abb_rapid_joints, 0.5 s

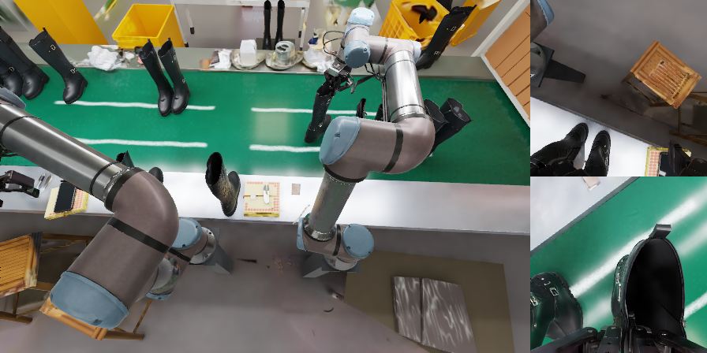R joints 81 -74 74 -92 -88 30, 633 -260 323, 4 2 -100, 62 78 4, 8. L joints 157 -103 88 -75 -90 46, 25 710 427, 0 -1 -100, -37 93 -1, 87. Camera -190 13 1007, 48 2 -88, 4 -100 1
T_ROB_R: MoveAbsJ [81.2,-73.7,74.4,-92.1,-88.0,30.3], vmax, fine, tool0;
T_ROB_R: g_MoveTo 7.8;
T_ROB_L: MoveAbsJ [157.1,-102.9,88.4,-75.0,-89.6,45.9], vmax, fine, tool0;
T_ROB_L: g_MoveTo 86.8;

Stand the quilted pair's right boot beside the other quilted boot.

T_ROB_R: MoveAbsJ [96.7,-75.8,75.8,-92.0,-88.3,35.0], vmax, fine, tool0;
T_ROB_R: g_MoveTo 0.0;
T_ROB_L: g_MoveTo 87.1;
